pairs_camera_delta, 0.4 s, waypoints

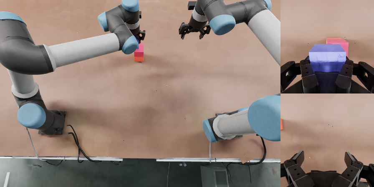R 266 -293 908, 2 32 95, 100 -1 -1, 85. L -38 -308 1035, 2 31 95, 100 2 -2, 51. Camera 1060, -1 -32 -95

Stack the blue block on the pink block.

R: position x=+0 y=+0 z=+0 grip=-1 | L: position x=+29 y=+4 z=+7 rotation rx=-0.1 ry=-0.6 rz=-1.2 grip=-40
